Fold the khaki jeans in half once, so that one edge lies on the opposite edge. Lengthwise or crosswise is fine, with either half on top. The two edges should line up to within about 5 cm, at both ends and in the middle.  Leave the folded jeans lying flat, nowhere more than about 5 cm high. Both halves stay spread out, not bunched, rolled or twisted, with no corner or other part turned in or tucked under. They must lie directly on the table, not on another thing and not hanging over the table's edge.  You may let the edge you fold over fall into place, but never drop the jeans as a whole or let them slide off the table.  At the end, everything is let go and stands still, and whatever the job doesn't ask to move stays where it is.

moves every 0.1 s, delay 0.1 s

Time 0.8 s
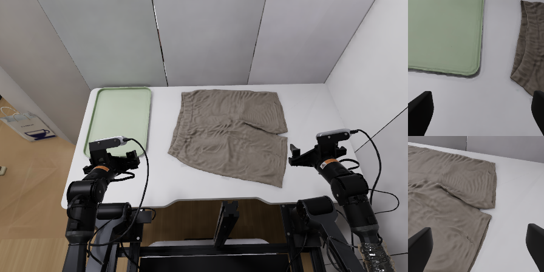C559 R582678350491556583598489518087 L434684343503568574598483512087

R493509537497492492493 L500509538496492490493
R492510542497491491500 L500510543495491489500
R493505534499494494500 L500505535498492491500
R495503535499494494493 L501502537499491491492
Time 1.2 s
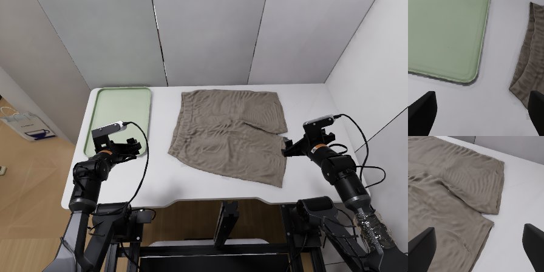C559 R579683361489562578595482527080 L434688354503572569595476521081

R495504539499493493493 L502504540498490490492
R493506544498491492500 L504506546497489489500
R495503535499494494500 L503504537498492491500
R496504535499494494492 L505504537498492491493
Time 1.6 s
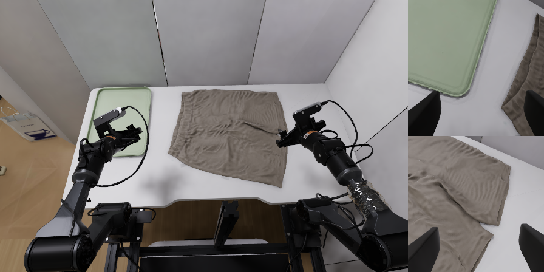C559 R576686372487566574590477536074 L434692366504576565589468533074

R497506538499493494492 L507506539497492491493
R496507543499491492500 L509506544497490489500
R498505534499493494500 L508504536499492491500
R499506534499494494493 L511505535499491491492
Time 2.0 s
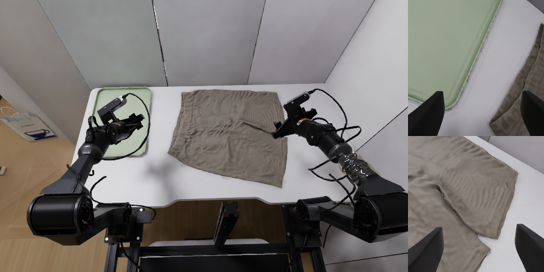C559 R573691383486570570585473545066 L435695377505579561582462542067

R500507536499493494493 L514507537498491491492
R500509541499492493500 L516508543497489489500
R501506533499494494500 L512505534498492492500
R502506533499494494493 L515506533499492492492
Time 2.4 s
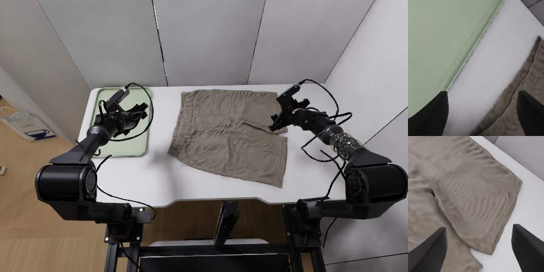C559 R572694393485573566579469553060 L438699389507581559573456552060

R503508534499494494493 L518507535499492492492
R504511537498492492500 L522509540498491491500
R503509528498494494500 L517506532499492492500
R504510528498494494493 L519506530499492492493
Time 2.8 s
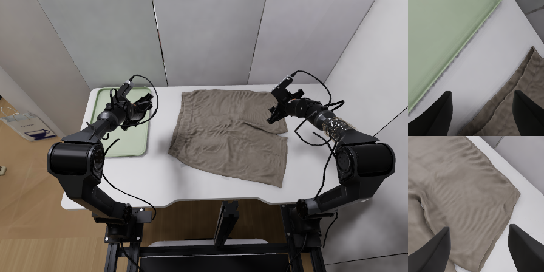C559 R572697402485575564573465558053 L442702398508582557565452559053

R505511530498493494493 L523507531498492492493
R506513534498492493500 L527509535498491491500
R505510526498494495500 L522507527498493493500
R506510525498494495492 L523508525498492492492
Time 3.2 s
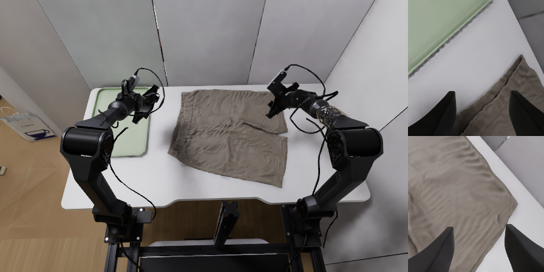C559 R572701412485577562566462565046 L449705409510582557554448566047

R507511527498493494492 L526509526497492492492
R509513531498492493500 L530511529497491491500
R508510524498494494500 L524509522498493493500
R508511523499493494493 L525509521498493492493
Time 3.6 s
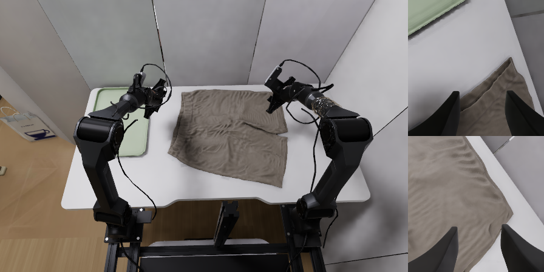C559 R572705420485579559558459570039 L456708418512582556543445572039

R509512525499493493493 L529509523498492491493
R511514529499491492500 L533511527497491490500
R510511523498493494500 L528509520498492492500
R511512522498492493500 L527510519498492492500
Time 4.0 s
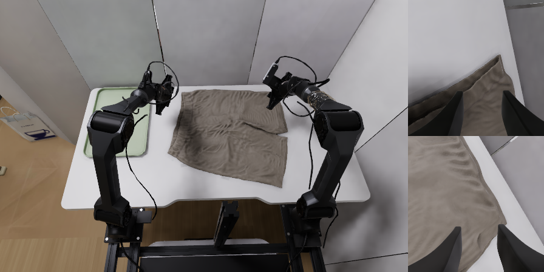C559 R573709429485581557551457575032 L464712426515582555530443576033

R512513524499492492500 L530510521498491491500
R513515527499491490500 L534511525498490489500
R512512520499493492500 L527509518498493492500
R513513519499492492500 L527510517498492491500
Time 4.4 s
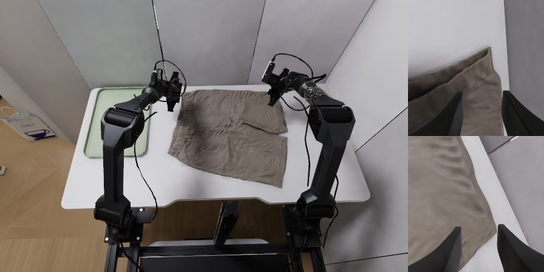C559 R576714437486583555540454579032 L474717435518581556515442580033

R513514520499492491500 L526511518498492491500
R513514521499491491500 L527510519498491490500
R512512516499493492500 L523509514498493491500
R511511513499494493500 L518508512499494492500
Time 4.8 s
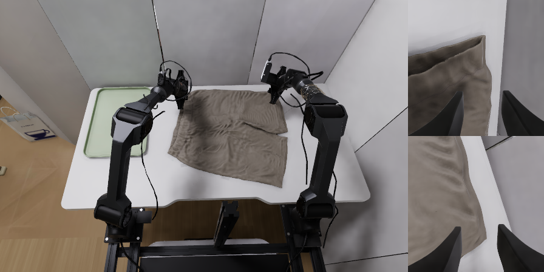C559 R578718444487584553529452583032 L482721441520580556502442582033

R510509511500495494500 L515507511499494493500
R509508510500495494500 L514505510499494493500
R509507508500495495500 L513504508499495493500
R509506507500496495500 L511503506499496494500
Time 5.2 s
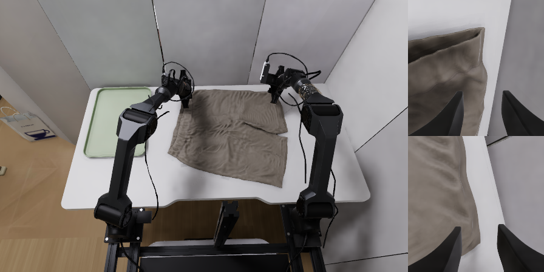C559 R579722447489584552522451584032 L485724445521579558493443582033

R509505506500497496500 L510503505499497495500
R508505506499497496500 L510502505499497495500
R508505506499497496500 L510502505499497496500
R508504506499497496500 L510502504499497496500
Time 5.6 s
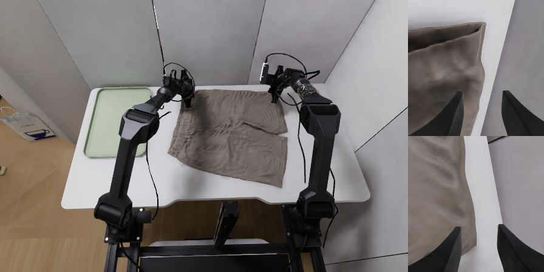C559 R579724449489585552517450585032 L487725447523578558487443581033

R508503504500498497500 L508501502499498497500
R507501502 L505500500
R507500501 L504499499
R506500501 L504498499
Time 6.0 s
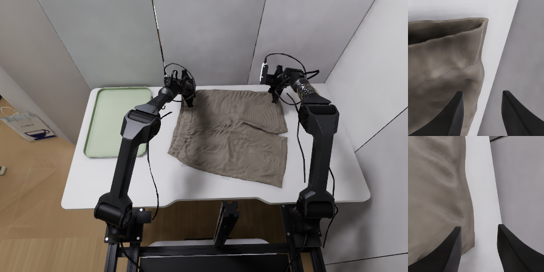C559 R580725450490585551515450585032 L488726448523578558484444581033

R506500501 L504498499
R506500501 L504498499
R506500501 L504498499
R506500501 L503498499
R505500501 L503498500
R503500501 L501499500
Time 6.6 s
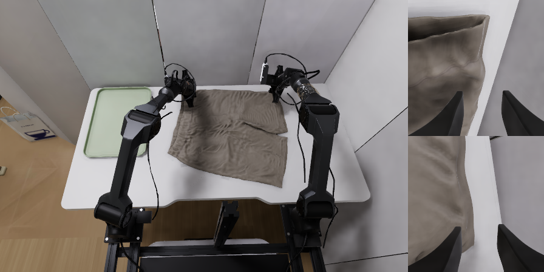C559 R580725450490585551515450585032 L489726448524578558484444581033

R502500501
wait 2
R501501502 L499501502
R500503502 L497503504
R500504502500501500500 L496504506501501500500
R500504502 L494506507
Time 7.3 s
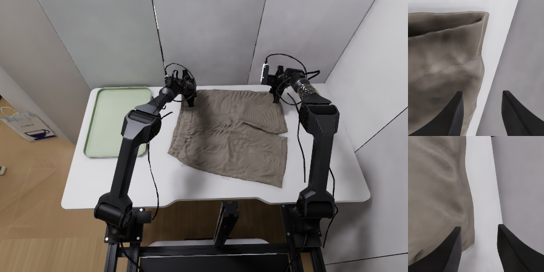C559 R581725450490585551514450586032 L489726448524578558483444581033

R500503503 L493506507
R499503504 L491505508
R499503504501502500500 L491504509502501501500
R499502504 L493503508
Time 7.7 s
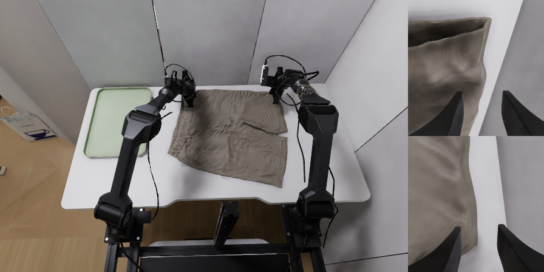C559 R582727450491586550514451586032 L488729449525578558484445582033

R499502505 L494504508
R499503506 L495504508502501501500
R498504507502501500500 L496505509503501500500
R498504505 L496504508
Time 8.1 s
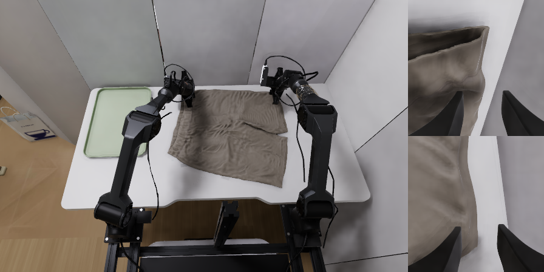C559 R582729451492586551515451586032 L488730451525578558485444582033

R498504506 L496504508503501500500
R498504506501502500500 L496504509503501501500
R498504507 L496504510503501501500
R498503505 L496503509503501500500
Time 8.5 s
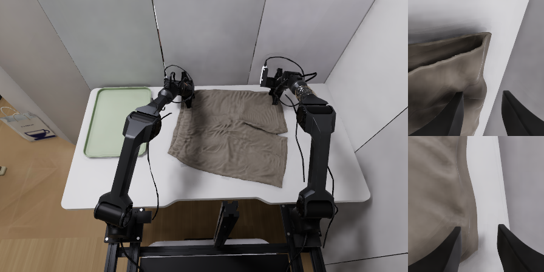C559 R583731452493586551516450585032 L487732452526577558486443581033

R498504505 L495505508
R498504505 L495507508
R498505506 L495509508
R498504505 L494510507
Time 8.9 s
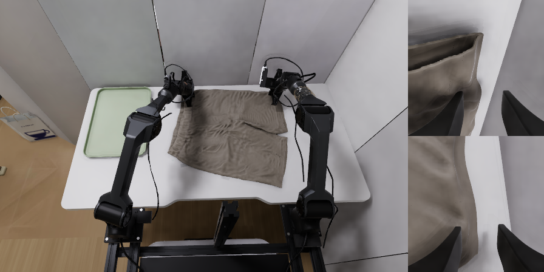C559 R583733453494586551516450585032 L488732454527576560486442580033

R500500500 L500500500500500500500
R500500500 L500500500
hold
L497502500
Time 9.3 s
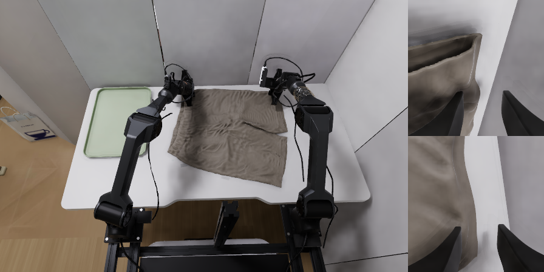C559 R583733454494585552516450585032 L488733455527575560486441580033

R499508499 L497510499
R499515498499500500500 L496519498
R496518489494500501500 L494522490493500499495
R494520479489500503500 L492524482487500499495
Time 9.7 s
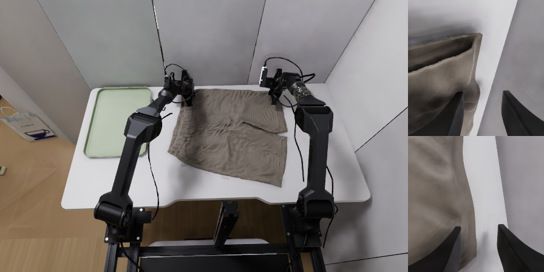C559 R583733455494585553516449584032 L488733455528574561485441579032

R491521471485500503494 L490524474482500499500
R490521467483500504494 L489523470480501500500
R490520468484500504500 L489522472482501501500
R490519469484500504500 L490522474484502501494
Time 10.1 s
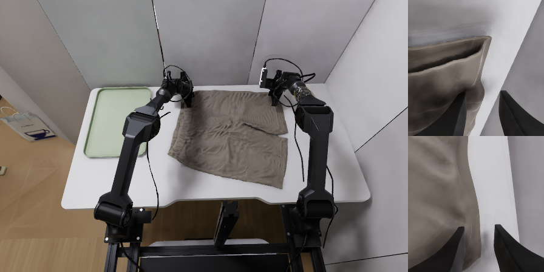C559 R583734451493588547516454587026 L487734452531579553481450585028

R490519470485500504500 L490521476485502501494
R490518471486500503500 L491521477486502502500
R490518472486500503500 L491520478487501502500
R491518473487500503500 L491520479488501502500
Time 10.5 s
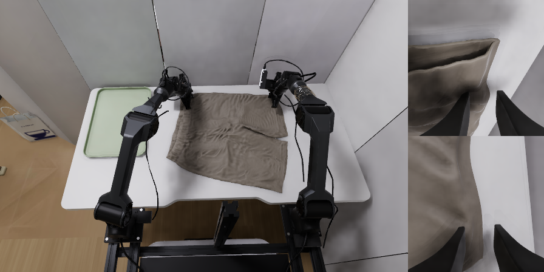C559 R582735447492591541517461590026 L487734447532583545481459589023

R492515476488500503488 L492516482489501502492
R493512479490500502488 L492513484491501502492
R493510481491500502480 L492512487493501502482
R494511483492500502485 L493511490494500502485
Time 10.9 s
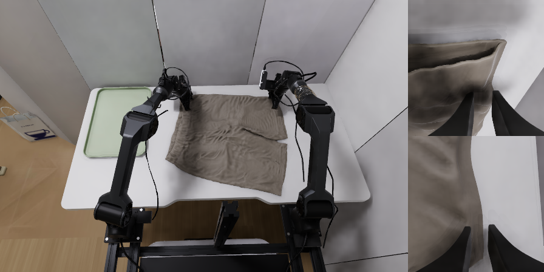C559 R581735445491592537517465592012 L486735444533586540482465592010

R494510485493500502492 L493511492496500502500
R494509486494500501492 L493510494496500502500
R494509487494500501492 L493510494497500502500
R494509488494500501492 L493510495497500501500
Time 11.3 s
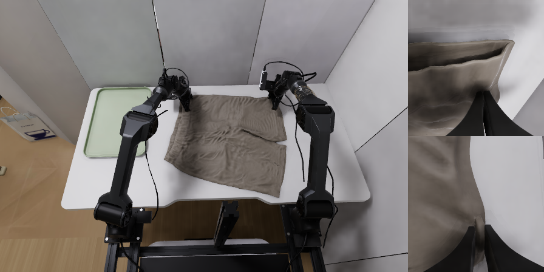C559 R581735444491593536518466592008 L486735443533587538483466592000

R495509488494500501492 L493510495497500501500
R495508488494500501492 L494510495497500502500
R495508488494500501492 L494510495497500502500
R495508489495500501492 L494510495497499502500
R495508489495500501492 L493510496497499502500
R495508489495500501492 L493510496497500502500
R495508489495500501492 L493509496497500501500
R495508489495500501492 L493510495497500502500
R495508490495500501492 L494510495497500502500
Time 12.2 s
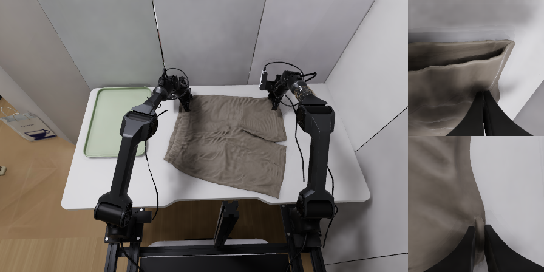C559 R581736443491593535518467593008 L486735443533587538483466593000

R495508491495499501492 L494509496497500502500
R496507492496499501492 L493509496497500502500
R496506493497499501492 L493509496497500502500
R496506494497499501492 L494509496
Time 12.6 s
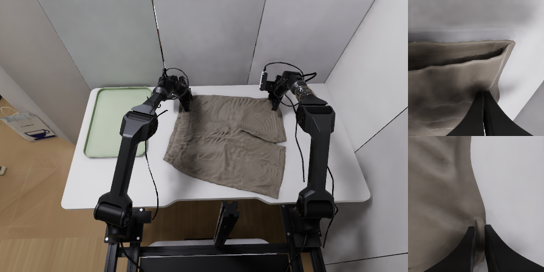C559 R581736442491594534519468593008 L486735443533587537483467593000

R496506494497499501492 L494509496
R496506494497499501492 L494509496
R496506494497499501492 L494509496
R496506494497499501492 L494509497
R496506494497499501492 L495508497
R496506495 L495508498
R497506496 L495508498
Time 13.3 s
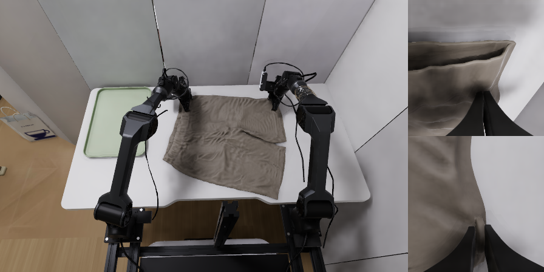C559 R581736442490594533519469593008 L486736442533587537483467593000

R497505496 L495508497
R498505497 L496508497
R498505497 L496508498
R498505497 L496508498
R498505497 L496497497500500501514
R498505497 L496486498501501502508
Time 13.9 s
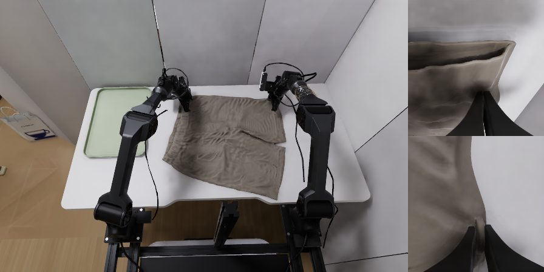C559 R581736442490594533519470593008 L486735442533587536483468593002

R498505497 L496477498501501503507
R498504498 L496470499502502503500
R499504498 L497462502506502503522
R499504498 L499457505510503502520
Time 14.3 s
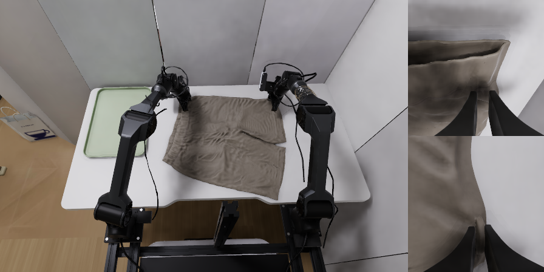C559 R581736441490594532519470594008 L484732441531589535485469594015

R499504498 L500467505508503502510
R499504498 L501480504506502501500
R499504498 L502490503504502501500
R499504498 L502492502503502500500
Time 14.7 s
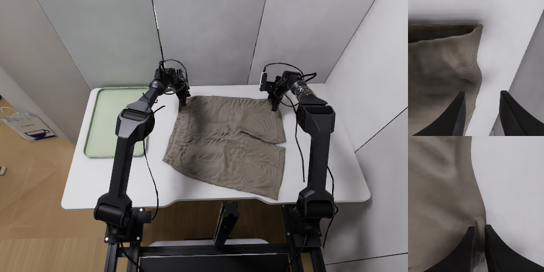C559 R581736441489594532519470594008 L483724442530587539486464592029

R499504498 L503492502503501500500
R499504499 L503492502503501500500
R499504499 L502492502503501500500
R499504498 L503492502503501500500
R499504499 L503492503503501500500
R499504499 L503492503503501500500
R499504499 L503491503503501500500
R499504499 L503491503503501500500
R499504499 L503492503503501500500
R499504499 L503491503503501500500
R499504499 L503491503503501500500
R499504499 L503491503503501500500
R499504499 L503491503503501500500
R499504499 L503491503503501500500
R499504499 L502492503503501500500
R499504499 L502493503503501500500
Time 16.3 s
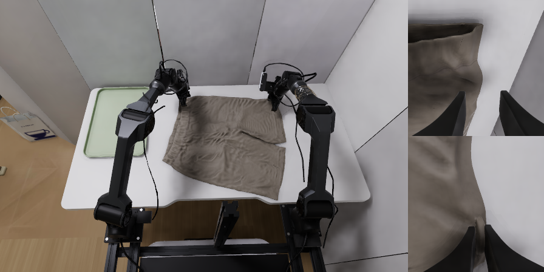C559 R581736441489594532519470594008 L484724442530587539487463592029

R499504499 L501494502
R499504499 L501496502
R499504499 L500497502
R499504499 L500498501
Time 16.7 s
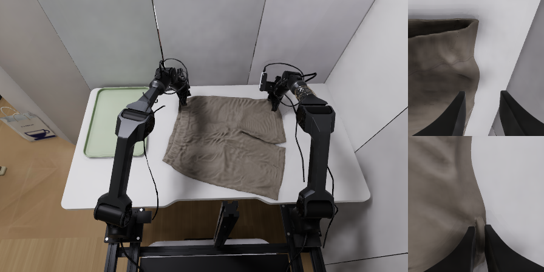C559 R581736441489594532519470594008 L484723442530587540488462592029

R499504499
R499504499
R499504499
R499504499
R499504499
R499504499
R499504499
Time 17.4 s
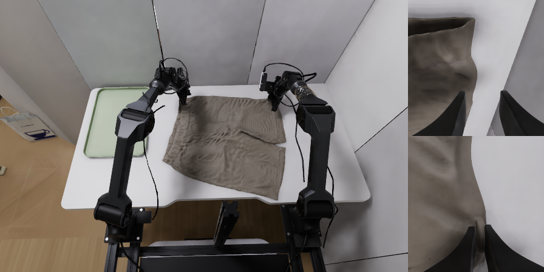C559 R581736441489594532519470594008 L484722442530586541488461591029

R499504499
R499504499
R499504499
R499504499 L500503502
R499504499 L500506503
R499504499 L500508504
R499504499 L500510505
R499504499 L500511506
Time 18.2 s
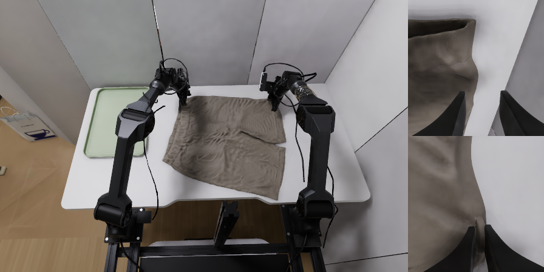C559 R581736441489594532519470594008 L484723443530586541488461591029

R499504499 L499511506501499500500
R499504499 L499510506
R499504499 L499510506
R499504499 L499512505
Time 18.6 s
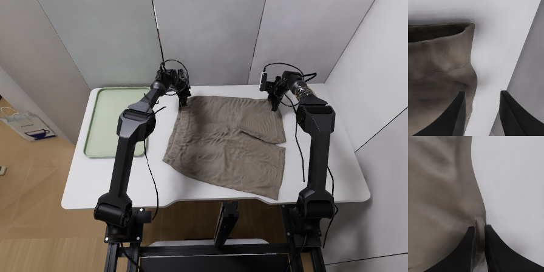C559 R581736441489594532519470594008 L484725444530586541488460591029

R499504499 L499512506
R499504499 L498509506
R499504499 L498508506500499501500
R499504499 L498509505501498501500
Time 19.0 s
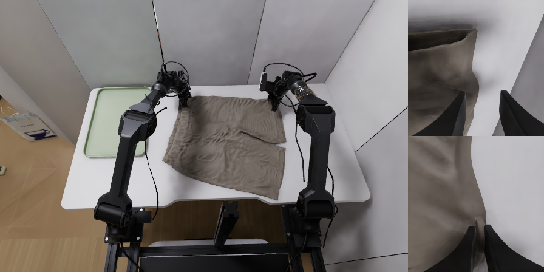C559 R581736441489594532519470594008 L484729445530586541488460591029

R499504499 L497510505
R499504499 L498511504
R499504499 L499513503
R499504499 L499514503499498500500
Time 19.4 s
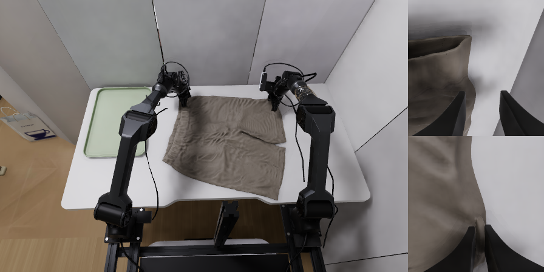C559 R581736441489594532519470594008 L484730446528586543489458590029

R499504499 L499512505
R499504499 L499511506
R499504499 L499509506
R499504499 L499510505
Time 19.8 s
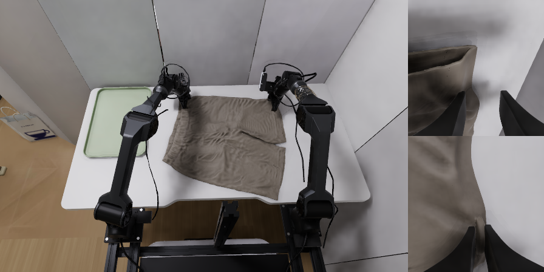C559 R581736441489594532519470594008 L484733447528586543489459590029

R499504499 L498512505
R499504499 L500500500500500500500
R499504499 L500500500
R499504499
